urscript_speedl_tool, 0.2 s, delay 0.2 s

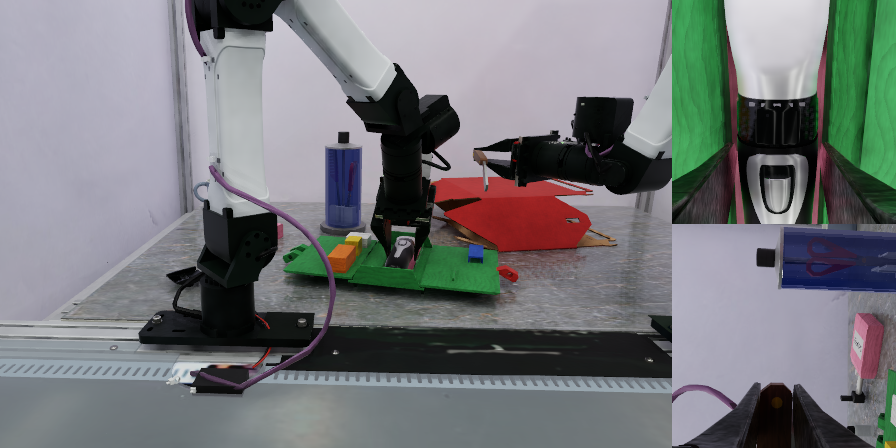R 257 115 877, -53 0 85, 0 100 0, 14. L 108 256 779, 13 87 48, 96 0 -26, 39. Camera 300, 0 26 96, 100 0 0

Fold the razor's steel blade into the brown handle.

speedl(in_tool([0.000, 0.000, 0.000, 0.00, 0.00, 0.00]), a=5) # right
rq_move(255) # right
speedl(in_tool([0.058, 0.032, -0.124, -0.37, 0.10, -0.31]), a=5) # left
rq_move(91) # left
